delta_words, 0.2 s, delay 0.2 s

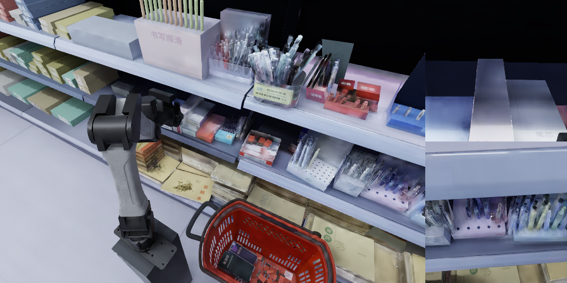R 492 475 214, 43 65 63, 84 -2 -55, 73. L -153 631 740, 45 24 86, 89 -1 -46, 34. Camera 1287, -1 73 68, 100 1 0

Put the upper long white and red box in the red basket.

R right 0 tipaway 0 open 1 L left 4 up 20 near 4 tipaway 1 close 11
